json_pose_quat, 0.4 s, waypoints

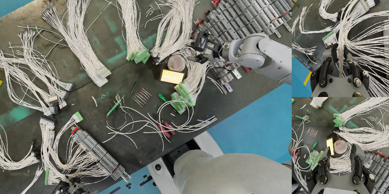R 469 -251 231, 59 49 -64, 64 -77 0, 60. L 271 598 91, 71 49 -51, 40 -87 -27, 15. Camera 345 65 921, 8 -5 -100, -53 -85 0
{"right": {"position": [0.469, -0.251, 0.231], "rotation": [0.143, -0.851, -0.310, -0.399], "gripper": 0.060}, "left": {"position": [0.271, 0.598, 0.091], "rotation": [0.220, -0.859, -0.121, -0.445], "gripper": 0.015}}

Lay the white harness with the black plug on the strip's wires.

{"right": {"position": [0.470, -0.252, 0.231], "rotation": [0.144, -0.851, -0.311, -0.397]}, "left": {"position": [0.257, 0.609, 0.061], "rotation": [0.227, -0.869, -0.123, -0.421], "gripper": 0.000}}
